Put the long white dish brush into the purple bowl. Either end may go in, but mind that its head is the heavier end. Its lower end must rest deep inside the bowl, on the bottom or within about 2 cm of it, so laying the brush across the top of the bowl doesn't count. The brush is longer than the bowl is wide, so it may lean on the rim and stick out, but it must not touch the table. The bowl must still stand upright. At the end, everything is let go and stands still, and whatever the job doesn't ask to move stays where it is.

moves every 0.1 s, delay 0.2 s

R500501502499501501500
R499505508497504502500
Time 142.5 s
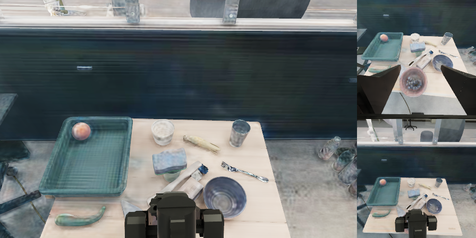C547 R498632307497564577600500503086

R499510516494507504500
R498517524491511506500
R496523530490514507500
R495529533489518507500
R494535535488520507500
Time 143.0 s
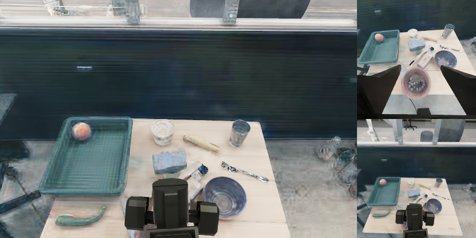C547 R497639316502573569599508489086

R492539535489520506500
R490544534489520504500
R490545531491520502500
R490545526492519501500
R490542521494517500500
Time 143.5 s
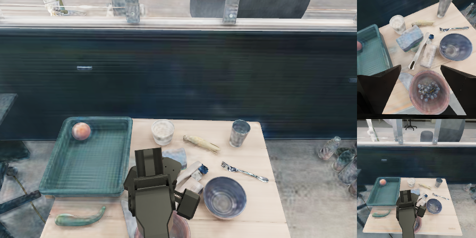C547 R493658332515584552590510457086

R491536516495514499500
R494527512497511498500
R497516506499506499500
R499506503
hold
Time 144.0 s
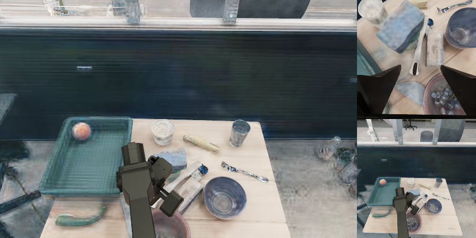C547 R489677340527589538577504436086

hold
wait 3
R500503501500501499478
R500508503499502499478
R500509504500502499490
R500507504500501499509
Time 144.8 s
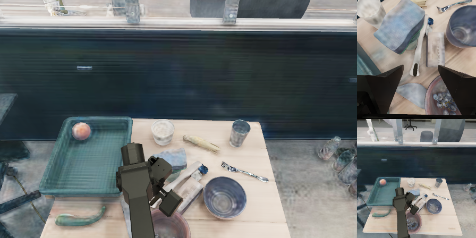C547 R489679341529588537575503434054

R501507503500501499479
R500506503500501500484
R500506502500502500495
R500505502500501500506
R500505503
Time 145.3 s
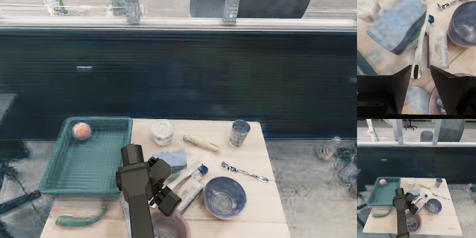C547 R489683342530588536574502433049

R499504503501501499500
R500504501
R500504501500501499486
R500504502500501500486
R501504502
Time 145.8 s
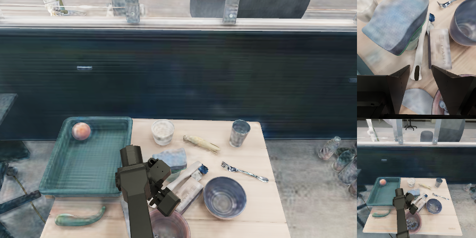C547 R489684343532588537573502432041

R500504502500501500505
R500504502
R500504502
R500505501
R500505502500501499500
